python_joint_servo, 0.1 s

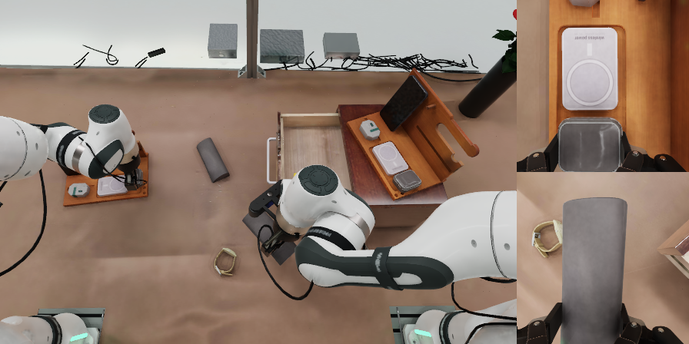R joints 26 2 35 -138 10 144 11, 232 -69 159, -7 13 -99, 67 -73 -14, 63. L joints -19 19 3 -134 7 150 -122, 484 392 41, -2 13 -99, 99 15 0, 63. Camera 14 7 1021, 45 -3 -89, -1 -100 2
right.servo_j([0.447, 0.032, 0.618, -2.411, 0.168, 2.518, 0.187])
right.gripper.move(0.063)
left.servo_j([-0.337, 0.335, 0.045, -2.337, 0.130, 2.613, -2.134])
left.gripper.move(0.063)

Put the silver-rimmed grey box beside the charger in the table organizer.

right.servo_j([0.427, -0.026, 0.603, -2.353, 0.226, 2.441, 0.246])
right.gripper.move(0.024)
left.gripper.move(0.023)
